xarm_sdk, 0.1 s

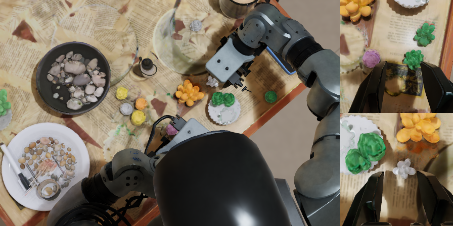R 259 -114 28, -26 47 -85, 89 46 -2, 36. L 142 -4 42, 26 -44 -86, -86 -51 0, 39. Camera 88 49 913, 15 -5 -99, -31 -95 0
right.set_servo_cartesian([258.5, -114.0, 27.8, -178.6, -32.3, 116.4])
right.set_gripper_position(370)
left.set_servo_cartesian([142.3, -3.8, 42.3, -179.9, -30.5, -59.3])
left.set_gripper_position(400)

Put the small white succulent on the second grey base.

right.set_servo_cartesian([263.2, -113.6, 32.0, -179.6, -32.3, 116.7])
right.set_gripper_position(382)
left.set_servo_cartesian([152.1, 4.3, 46.8, -180.2, -29.9, -60.2])
left.set_gripper_position(458)
